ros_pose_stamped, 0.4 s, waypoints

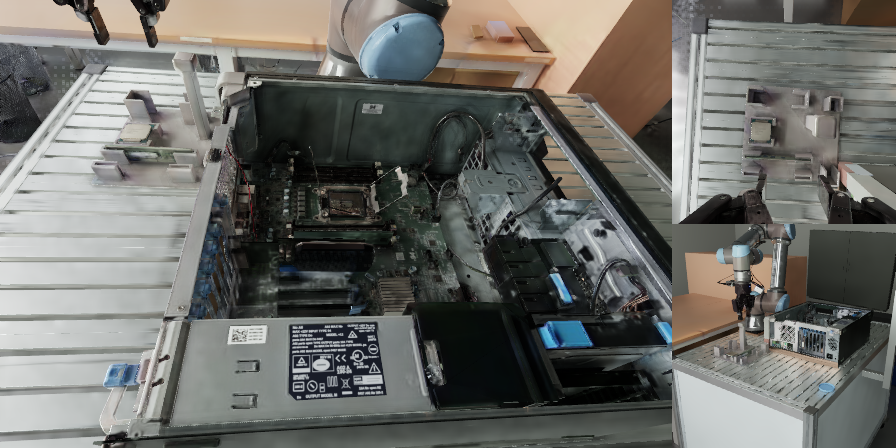R 204 -329 200, -1 0 -100, -2 100 0, 53. Camera 665 -114 407, -61 12 -78, 7 99 9
pose: {position: {x: 0.2038, y: -0.3290, z: 0.1997}, orientation: {x: 0.009, y: -1.000, z: 0.000, w: 0.004}}
gripper: {position: 0.0534}

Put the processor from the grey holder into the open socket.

pose: {position: {x: 0.1695, y: -0.3886, z: 0.0754}, orientation: {x: -0.008, y: -1.000, z: -0.001, w: 0.001}}
gripper: {position: 0.0537}
